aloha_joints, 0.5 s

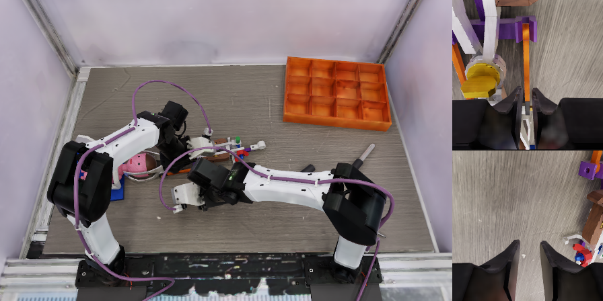R joints 64 101 68 -33 8 -43, 210 21 71, 30 32 -90, 90 20 37, 24. L joints -26 104 70 -47 13 53, 298 152 45, 4 -27 -96, -98 -18 1, 11. Camera -162 -9 962, 49 1 -87, -1 -100 -2
[-0.447, 1.809, 1.213, -0.822, 0.222, 0.923, 0.12, 1.115, 1.764, 1.188, -0.568, 0.141, -0.751, 0.27]

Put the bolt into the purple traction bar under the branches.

[-0.428, 1.766, 1.380, -0.933, 0.311, 0.855, 0.12, 0.933, 1.673, 1.090, -0.663, 0.160, -0.799, 0.27]
